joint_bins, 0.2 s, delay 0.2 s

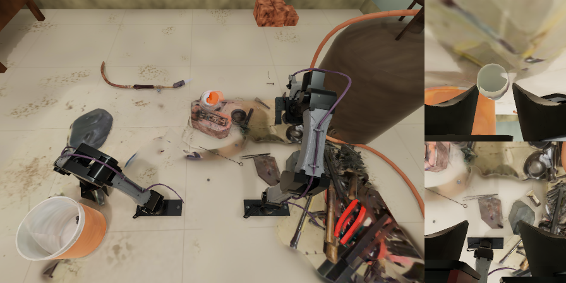R joints -11 85 111 -87 -6 -11, 276 -296 309, 50 0 -87, 2 -100 1, 87. L joints 69 113 73 -60 -9 42, 52 535 15, -21 -10 -97, 44 -90 0, 57. Camera -193 19 944, 51 -1 -86, 0 -100 2

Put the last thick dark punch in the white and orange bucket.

128 128 128 128 128 128 255 127 128 128 128 127 128 0
